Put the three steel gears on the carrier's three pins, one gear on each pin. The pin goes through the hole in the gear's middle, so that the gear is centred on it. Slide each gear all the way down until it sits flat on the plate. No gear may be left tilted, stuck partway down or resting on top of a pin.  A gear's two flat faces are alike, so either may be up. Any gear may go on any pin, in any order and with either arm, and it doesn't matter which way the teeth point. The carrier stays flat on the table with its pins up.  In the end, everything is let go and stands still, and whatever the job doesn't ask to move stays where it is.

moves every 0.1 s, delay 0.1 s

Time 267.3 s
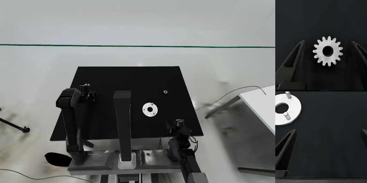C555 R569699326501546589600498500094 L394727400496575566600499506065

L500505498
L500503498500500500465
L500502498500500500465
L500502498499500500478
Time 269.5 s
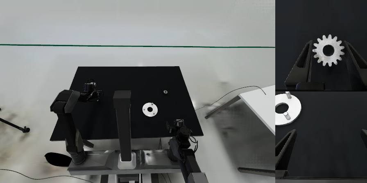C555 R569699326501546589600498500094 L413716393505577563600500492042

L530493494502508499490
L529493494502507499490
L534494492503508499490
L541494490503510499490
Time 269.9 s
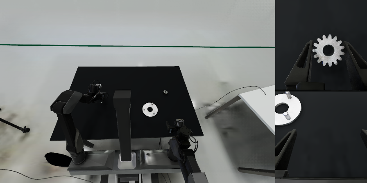C555 R569699326501546589600498500094 L425716390511578562598500482042

L530495494502507499490
L530496494501507499490
L534496493502508499490
L542496490502510499490
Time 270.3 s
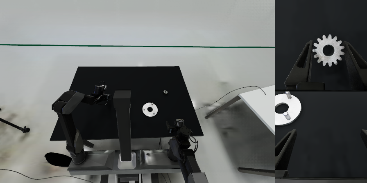C555 R569699326501546589600498500094 L436715387517577561596500473042

L531496494502507499490
L531495494501507499490
L534495493502508499490
L542495490502510498490
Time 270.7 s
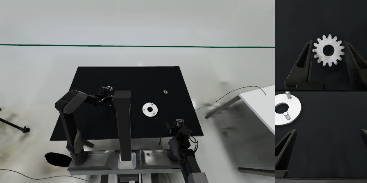C555 R569699326501546589600498500094 L448715384523577559593500464042

L530497493501507499490
L531496494501507499490
L534496492502508499490
L542496489501510498490
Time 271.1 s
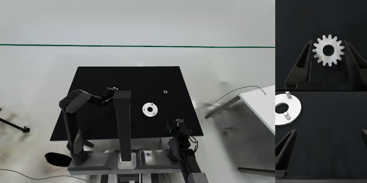C555 R569699326501546589600498500094 L459715381529577557589500455042

L531496493501507499490
L530496493501507499490
L534496491502508499490
L541496489501510499490
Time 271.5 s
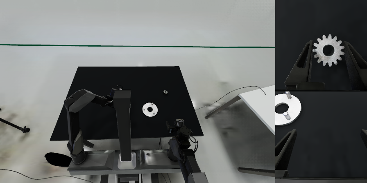C555 R569699326501546589600498500094 L471715378534577554584500446042

L531497492501507499490
L531497492501507499490
L535496491501508499490
L542496488501509498490
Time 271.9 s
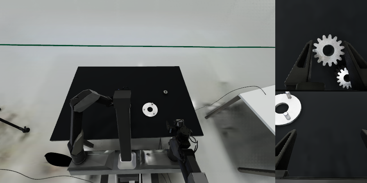C555 R569699326501546589600498500094 L483715375539577550579500438042

L530497491501507499490
L530497491501507499490
L535496491501508499490
L542495489502509498490
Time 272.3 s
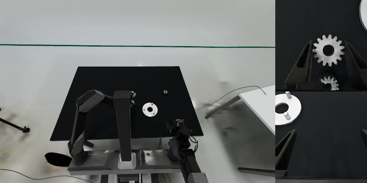C555 R569699326501546589600498500094 L494715372544577546572500431042

L531497491501507499490
L528498490501506499490
L529497492501506499490
L530497491501507498490
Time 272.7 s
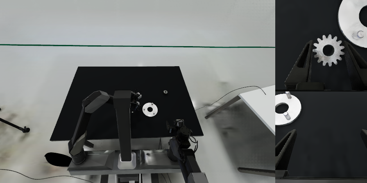C555 R569699326501546589600498500094 L506716369548577542566500425042

L526498492501506498490
L521497493501504499490
L514496496501503499490
L512496497501503498490
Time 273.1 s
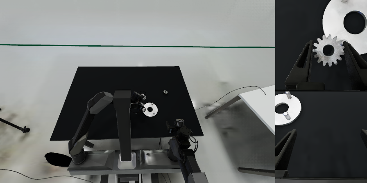C555 R569699326501546589600498500094 L513717366550577539561500421042

L511497498501502498490
L511498498
L511498497501503499490
L511498497501503499490
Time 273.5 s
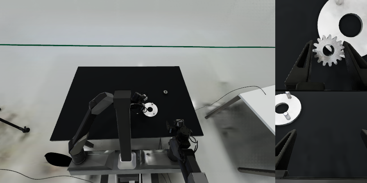C555 R569699326501546589600498500094 L516718366551577538560500420042

L511497497501502498490
L510497497501502498490
L508496498
L506494499
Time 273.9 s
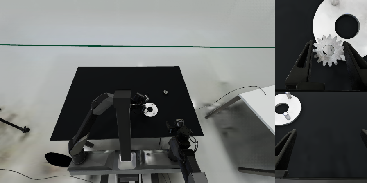C555 R569699326501546589600498500094 L518719365552577537558500419042

L505493499
L504493500
L504493500
L504493500
L504493500
L504493500
L504493500
L504493500
L504494499
L504494499
L503494500
L503495500
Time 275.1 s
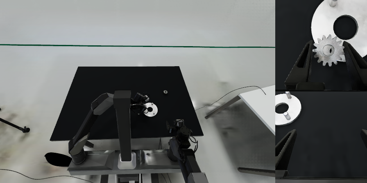C555 R569699326501546589600498500094 L519719365552577537558500418042

L503495501
L503494501
L503495501
L502495500
L502495500
L502495500
L502495500
L502496500
L502495500
L502496500
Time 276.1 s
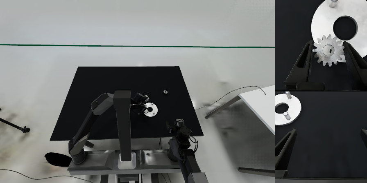C555 R569699326501546589600498500094 L519719365552577537558500418042

L502496500
L502497498
L502498495
L502499494
L501499494
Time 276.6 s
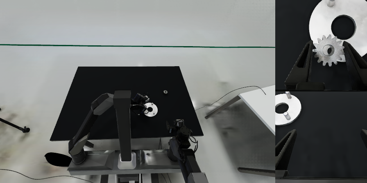C555 R569699326501546589600498500094 L520719364553577536557500418042

L501498494
L501497495
L501499498
L501502500
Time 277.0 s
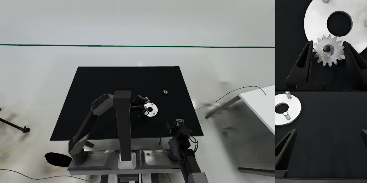C555 R569699326501546589600498500094 L520720361553577536557500418042

hold
L499504500
L499507500
L499506501
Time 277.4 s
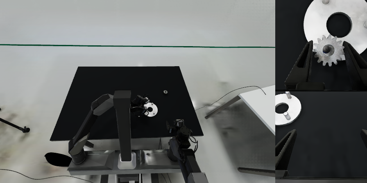C555 R569699326501546589600498500094 L520720361554576537557500418042

L499507500
L499509500
L500509500
L500510500
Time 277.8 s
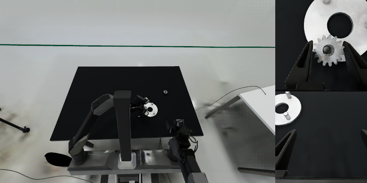C555 R569699326501546589600498500094 L520722362554575538558500418042

L500509501
L500506502
L500506501
L500507501
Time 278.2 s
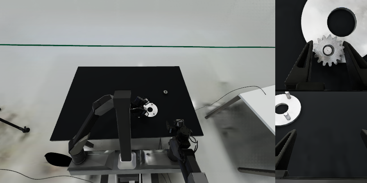C555 R569699326501546589600498500094 L520725361553576537557500418042

L500505501
L500503501
L499502501
L500501501
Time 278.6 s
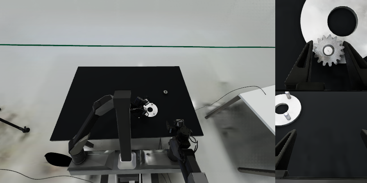C555 R569699326501546589600498500094 L520726361553576537557500418042

L500501502
L499502501
L499502501
L499502501
L500501502
L500501502
L499502501
L499501501
L499502501
hold
L499501501
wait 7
L500500501500500500523
L500500500500500500523
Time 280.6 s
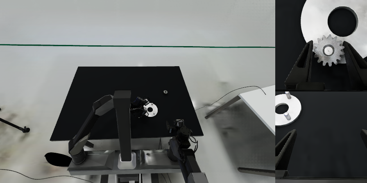C555 R569699326501546589600498500094 L520726361554576537557500418048

L500491499500500500520
L500481498500500501507
L486473498500499500507
L474471496500497498505
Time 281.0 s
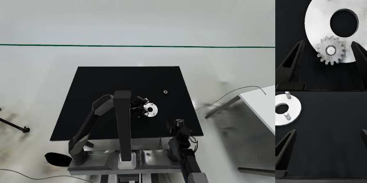C555 R569699326501546589600498500094 L519723362553576538558500418069

L463481497500496499500
L461490498500496499500
L464497498500496500500
L463500497500496500500
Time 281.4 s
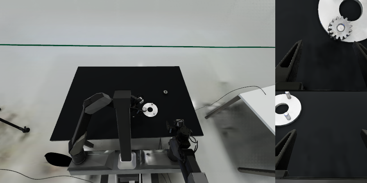C555 R569699326501546589600498500094 L507717360552575540561500421072

L462500497500496500500
L463500497499496500500
L468501498499496500500
L473503498500497500500
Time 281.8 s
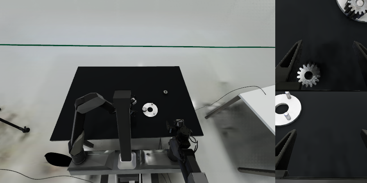C555 R569699326501546589600498500094 L494718359550575543565500424072

L478505498500497500500
L482505498
L485504498
L490502499
